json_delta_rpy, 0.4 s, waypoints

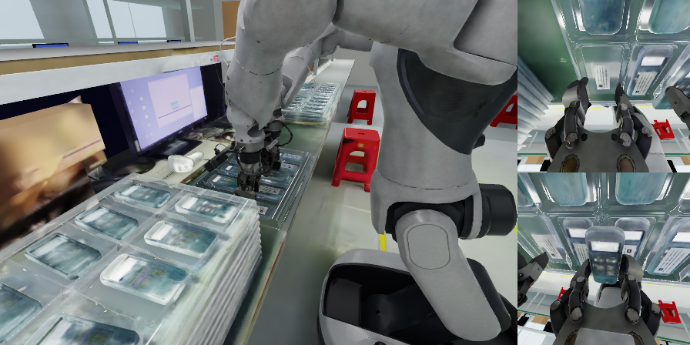R 379 42 53, 0 12 -99, -4 -99 -12, 52. L 385 188 54, 0 0 -100, -4 -100 0, 45. Camera 157 718 457, 31 -81 -50, -93 -36 0

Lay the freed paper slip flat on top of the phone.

{"right": {"position": {"x": 0.7, "y": 0.6, "z": 1.3}, "rotation": {"roll": 0.0, "pitch": -0.1, "yaw": 0.1}, "grip": 0.32}, "left": {"position": {"x": -11.1, "y": 0.7, "z": -9.6}, "rotation": {"roll": -0.1, "pitch": -0.2, "yaw": 2.8}, "grip": 0.36}}
